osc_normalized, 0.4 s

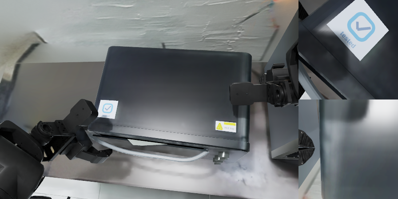R 446 8 219, 47 3 -88, 88 9 47, 0. L 272 468 195, 21 -29 -93, -77 -64 2, 87. Camera 153 196 883, 33 19 -92, 8 -98 -18

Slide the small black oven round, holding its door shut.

[0.009, -0.200, -0.042, -0.109, 0.006, -0.047, 1.00, 0.037, 0.130, -0.026, 0.069, -0.003, 0.048, -0.74]
